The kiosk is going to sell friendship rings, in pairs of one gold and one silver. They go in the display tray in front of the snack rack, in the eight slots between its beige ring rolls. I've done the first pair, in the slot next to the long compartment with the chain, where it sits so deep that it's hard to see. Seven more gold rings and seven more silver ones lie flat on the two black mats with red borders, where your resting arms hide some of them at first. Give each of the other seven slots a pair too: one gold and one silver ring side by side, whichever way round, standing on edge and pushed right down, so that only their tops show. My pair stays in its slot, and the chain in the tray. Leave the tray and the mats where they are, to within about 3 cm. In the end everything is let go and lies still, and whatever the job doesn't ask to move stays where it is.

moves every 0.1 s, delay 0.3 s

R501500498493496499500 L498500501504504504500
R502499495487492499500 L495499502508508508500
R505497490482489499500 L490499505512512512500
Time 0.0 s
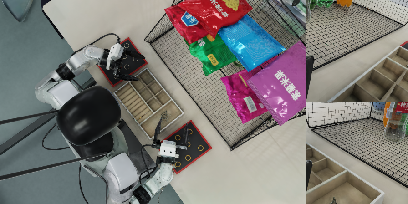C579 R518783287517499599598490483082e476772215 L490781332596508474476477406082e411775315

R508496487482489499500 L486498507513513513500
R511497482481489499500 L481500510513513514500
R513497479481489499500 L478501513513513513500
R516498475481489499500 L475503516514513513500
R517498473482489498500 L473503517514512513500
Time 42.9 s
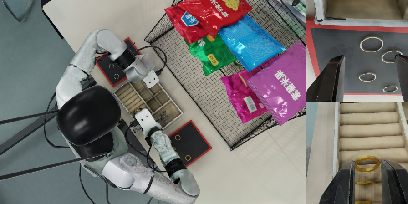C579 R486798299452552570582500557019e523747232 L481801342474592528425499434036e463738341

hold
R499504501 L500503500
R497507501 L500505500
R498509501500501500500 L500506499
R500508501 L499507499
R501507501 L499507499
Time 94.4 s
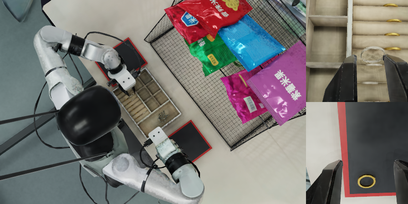C579 R516797259508600496581496558037e524725235 L481795313540572444421497439018e421742344

R510504489494502495500 L505498497496502494500
R508503491496502496500 L502499496496501496500
R507504492494501495500 L502500496495501495500
R507504492492502493500 L501501496493502494500
R507504492490502492500e505505526 L501501496491502493500
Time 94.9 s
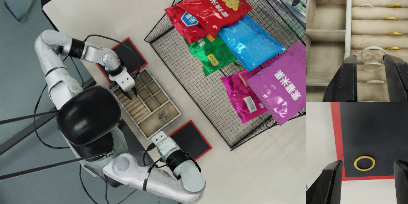C579 R520799255517598486581495559037e526727238 L482797310546563437420498439018e420748343

R507503492491503492500e503501524 L500501497492502494500
R505502492494503495500 L500500498495501496500
R502501493497503498500 L500499498
R503500497 L499498498
R503500499 L498498498
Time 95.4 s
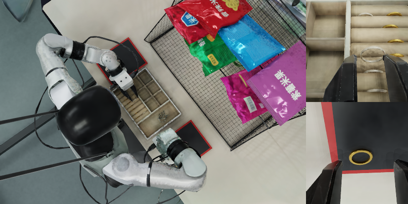C579 R522801253526593475579494560037e527729246 L483798309550552431420499441018e420752342

R503500499 L498499498
R503500499 L498499498
R502500500 L499499498
hold
hold
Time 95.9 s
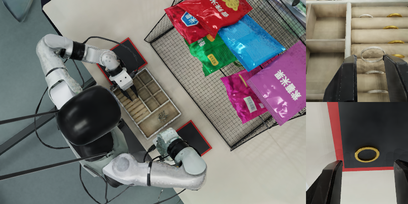C579 R522801251526593473580495560037e527729247 L483798309551551431419500441018e420752342

hold
hold
R499503499 L499504499
R498505499 L499507497
R498506499 L499509497
R498506499 L500508498
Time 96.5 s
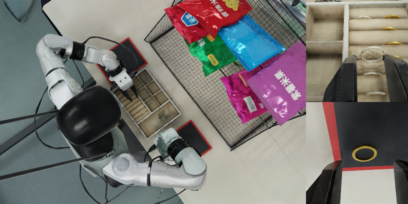C579 R523801252527593474581494559037e527729247 L483798309550551430419499441018e420752342

R498507499 L501506499
R499506500e500498507 L502505499
R499504500e500496507 L502505498
R499503499 L501505498
R498503499 L501504498
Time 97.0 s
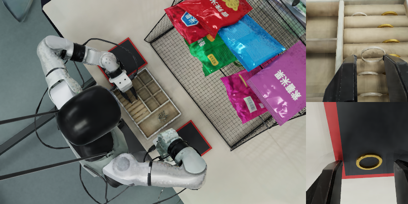C579 R522804251527593473581494559037e527731248 L483799307550550429419499442018e420754341

R499502499 L501504498
R499502498 L501504498
R499502498500500501476 L501504498
R498502498500500501476 L502501499
R500502501501500500487 L502500499
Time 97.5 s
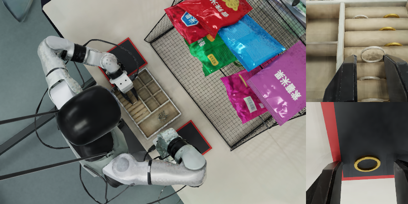C579 R522804251527593474580493559037e527730249 L483800307551550430419500441018e421754341

R500502501500500500495 L502500498
R500502501500500500495 L502500498
R499502501500500500495 L501500499
R499502501501500500505 L501500499
R499502501
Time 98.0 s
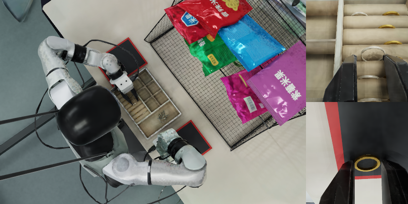C579 R522804251526592473581494559018e527730249 L483801306550551430419499441018e421755341

R499502501
R499502501
R499502501
hold
R499498501 L501500500500501500514
R499495501 L501500500500501500505
R498494502502500502500 L499498500503503501500
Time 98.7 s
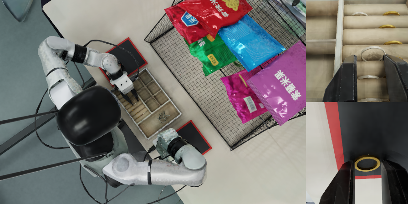C579 R522804251527592472581494559018e527729249 L483801306550551430419499441018e421755341

R496494502503500504500 L499495501507504501500
R493493506506499506500 L498494501510506501500
R491492511509499507500 L498494502511506501500
R487491517511498508500 L496494506515508502500
R484491521512498509500 L495493508518510502500
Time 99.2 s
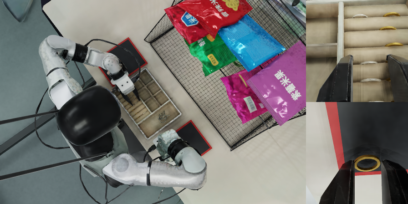C579 R522802252524594476582494557018e527727247 L484800306547554431417501444024e422753342

R479491525514498511500 L493493511520512503513
R476490529515499512500 L491493514520512503513
R474490533517499513500 L489494518520511503507
R472490535517499513500 L488495520520511502500
R479493524512499510500 L492496515514508501500
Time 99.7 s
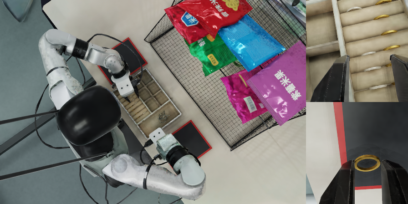C579 R517799258514599490582494557018e525723241 L483797308538569439411511456029e423748344

R479494525512498510500 L491497516514508501500
R476494529513499511500 L490497520515508501500
R478495527513499510500 L491497519514507501500
R477495528513499510500 L491498519514508501500
R477495532514500510500 L489499521515509501500
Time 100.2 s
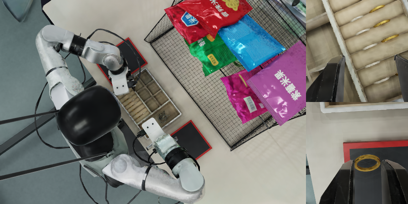C579 R506795271496599514583496556018e525722239 L477795316526586455404516476036e423741345

R478495530513500509500 L490499521514508501500
R477496531514500510500 L489500521514509501500
R476496533515500511500 L488501523516509501500
R479496529514499509500 L489502521514508501500
R480496531515500508500 L489503520515509502500
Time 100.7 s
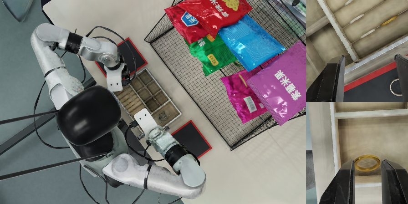C579 R497794282482594530583498556018e526724241 L473795324520593470402518489036e421737344

R478497534516500510500 L487505522516510503500
R482497528514500508500 L489504519514507502500
R485497528514500507500 L489505518515508502500
R483498527514499508500 L489506518516508502500
R485498523512499507500 L491505516514507502500
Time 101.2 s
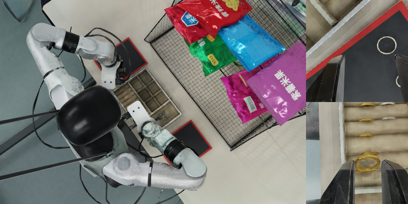C579 R486795295467581549584501555018e527733247 L468796333516598490402516508036e418734343

R489497521512500506500 L493505515513506502500
R489498519511500505500 L493505514513507502500
R489498518511499505500 L493505513513506502500
R492497514509499503500 L495503509510505501500
R494497511508499503500 L496503508510504501500
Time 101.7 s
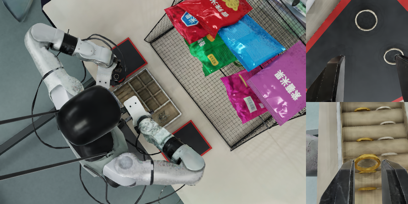C579 R480796304460569560584502554018e527741250 L465798338514599508403512523036e417733343

R493497509507499504500 L496503507510505502500
R493498509507499504500 L496504507511505502500
R492498509506499504500 L496503507511505502500
R493497507505498503500 L496502505508503501500
R494497506505498503500 L497502505508504501500
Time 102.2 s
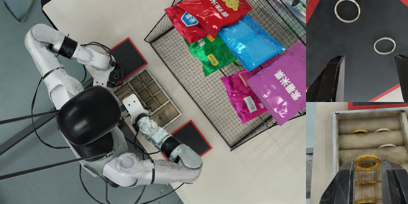C579 R478797308457560567584501553018e526747251 L463800341514597522406506532036e417734343

R494498506506499504500 L497503505510505502500
R494497505505499503500 L497502504508504502500
R496496503504499501500 L498501503504502501500
R496495502503498501500 L498500503
R496495501 L497500503
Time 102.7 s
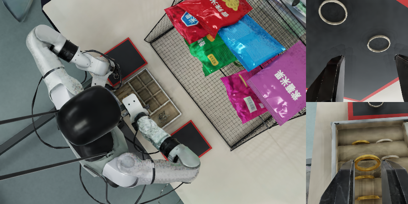C579 R476799311455555570585502553018e525750251 L462801342514594532408501539036e418737343

R496496501 L497500503
R496496501 L497500503
R497496501 L498501502
R497497501 L498501501
R498498500
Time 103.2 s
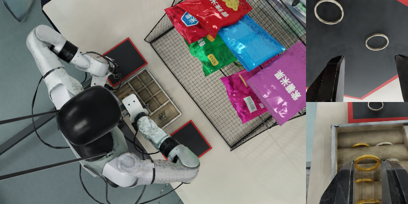C579 R476799311454553571584501554018e525751250 L462801343515593534409499540036e418737343

hold
hold
hold
hold
R500504500 L500503500
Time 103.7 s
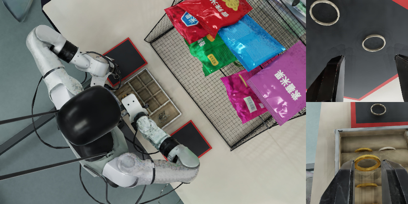C579 R475798311453552571584501555018e525751250 L461801343514593534408499540036e417737343

R500508500 L499505500
R501510501 L499506500
R501509501 L500506499
R500508501 L501507499
R499505501 L501505499
R499505501 L501504500
R500505500 L501502500
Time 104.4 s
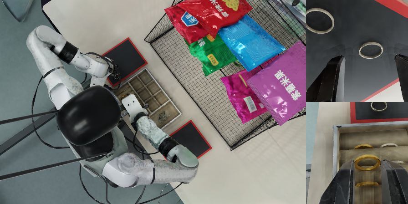C579 R475800312453551572584501555018e524753251 L461803343513593535408498540036e417738343

R500505500 L501501499
R500503500
R500503501 L501501499
R500503501 L501501499500500500477
R500503501 L501501499500500500477
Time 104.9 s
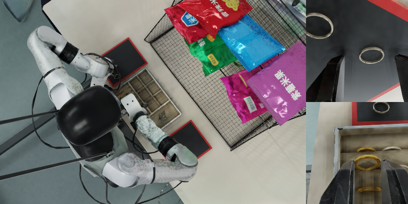C579 R474800312452551572583501555018e524754251 L461804343513593535408498540036e418739343

R501503502 L501501498499500499488
R501502502 L501501497499500499495
R501502501 L501501497499500500495
R501502501 L500501497499501500495
L500501497499501500505
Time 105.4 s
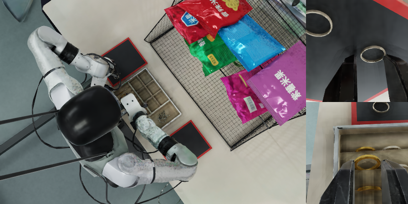C579 R474801313452551572583501555018e524754252 L461804344513592536408498539018e418740343

L500501498
L500501498
L500501498
L499501498
L499501498
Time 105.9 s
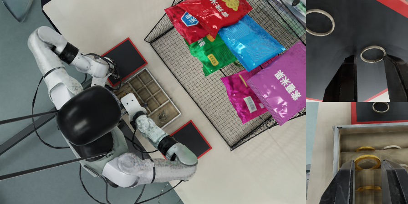C579 R474801313453551571584501555018e523754252 L461804344514592536408498539018e418740343

R501501500499501499514 L499497498
R501501500499501499506 L500494498
R500498499497497498500 L500493497494497500500
R498495497495493498500 L501493499489493499500
R498494497496494499500 L502492497484490499500
R499494497498497500500 L503491495481488499500
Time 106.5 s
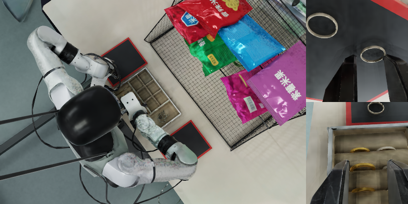C579 R474801314454552572584500554026e524753253 L461804343515593534408500540018e418739343

R502494495 L506490490479487498500
R504491494 L508489488479487498500
R507489491501500501521 L511487484479487498500
R508488488501500501521 L513486482479487498500
R510488486501499501511 L516487479479487498500
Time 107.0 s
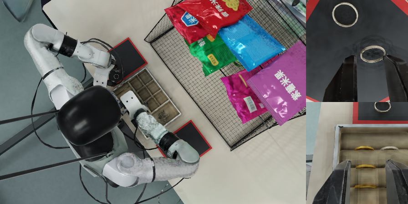C579 R475799312451557567581500559025e525750253 L463801340513598512404510525018e417734343

R510487483 L517488476479487498500
R513488481 L519489475479487497500
R513489479 L519489475480486498500
R513490478 L521490474480486497500
R514490477 L522491474480486497500
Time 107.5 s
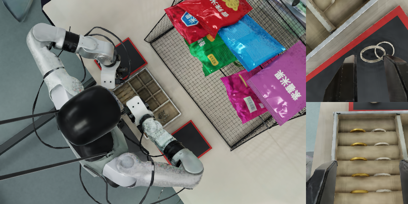C579 R481795307452557567582500558045e526744246 L468797330516597482401517503018e419735344

R514491477 L521494473479487497500
R513492477 L520496474479487498500
R512493478 L518498477479487498500
R511495480 L516499481481488498500
R508497486 L511498488487491499500e500515498
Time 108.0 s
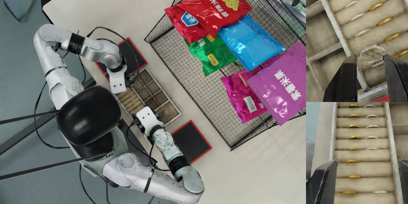C579 R489791297452557567582500558045e525737234 L477795317525586457404517479018e422740345

R507498488 L510498490488492498500e499514497
R506498489 L511499493489492498500
R507499489 L511499494489493497500
R504500492 L508498495492495498500
R504500492 L506498496491495498500
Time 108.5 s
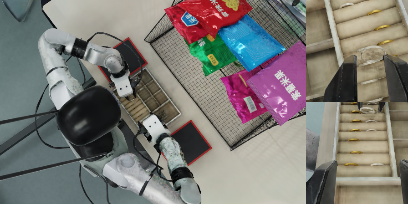C579 R493788291451556567581500559045e522733227 L481796309534574441409511461018e423747344

R504499492 L506498495488494497500
R505499491 L506499494486492497500
R503500493 L506498497490494497500
R503500494 L506497498490494497500
R503500494 L505498498487493497500
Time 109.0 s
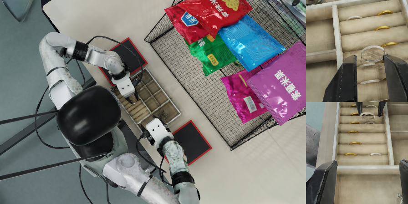C579 R496788288451555567581500559045e521731224 L483798306541563434413505451018e422752343

R502500495 L504497499490494498500
R501501496 L504495501495497498500
R500501496 L504494502
R501501496 L503495502
R501501497 L503495501
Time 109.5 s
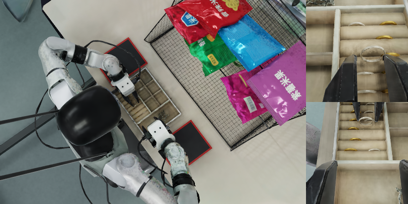C579 R497787287451555567580500559045e520730223 L484799304548552430418499443018e421755341

R500501498 L503495501
L502496501
L501497500
hold
hold
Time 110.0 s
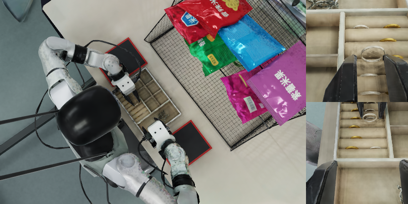C579 R497787286451555567581501559045e520730223 L485799305549552430419499442018e421755341

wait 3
L500504501
L500507501
L500509501
L499510499
L498510499
L498507498
L499505497
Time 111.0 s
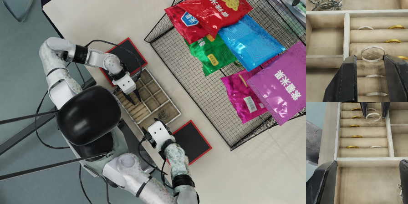C579 R497787286451556567581501559045e519730223 L486799305550550430419500442018e421756341

L499505496
L499505496
L499505496
L499505496
L499505497
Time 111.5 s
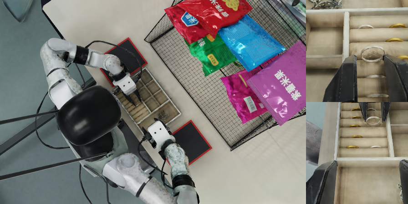C579 R497787286451556567581501559045e519730223 L486800305550550429419500442018e422757341

L499503498
L500502497
L500502497
L500502498
L500502498
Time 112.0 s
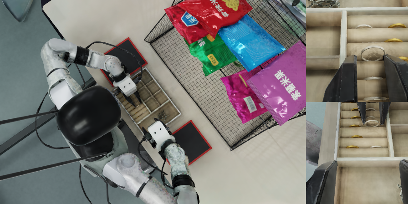C579 R497787286451556567581501559045e519730223 L486800304550550429419499442018e422758341

L500502498
L500502498
L499501498
hold
hold
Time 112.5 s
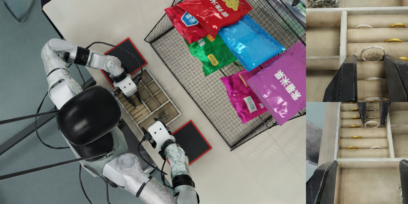C579 R497787286451556567581501559045e519730223 L486801304550551429419499442018e422758341

hold
hold
L500500500500501500514
L500500500500501500506
hold
L501500503
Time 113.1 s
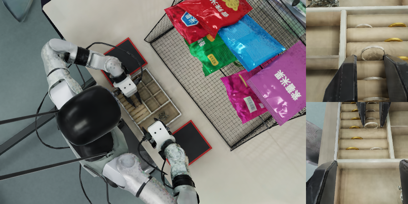C579 R497787286451556567581501559045e519730223 L486801304550551429418499442020e422758341

L501500502
L501500502
L501500502
L501497501504501501500
L501494501507502503500
L499493501511503504500
L497494500512504505500
